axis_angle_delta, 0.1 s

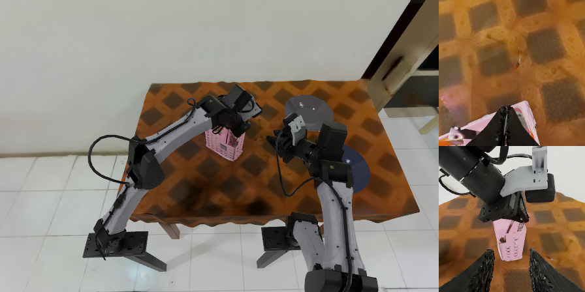R 255 -231 281, 71 62 -35, 65 -76 -2, 33. L 380 -155 186, 42 -43 -80, -84 -52 -16, 4. Camera -167 -47 870, 55 -2 -83, -3 -100 0

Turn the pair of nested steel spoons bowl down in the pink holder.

right position: 0.2 0.0 0.9; rotation: 0.23 -0.93 0.29 1.6; gripper: 3.4
left position: -0.3 0.4 -1.3; rotation: 0.60 0.75 0.27 2.6; gripper: 0.0
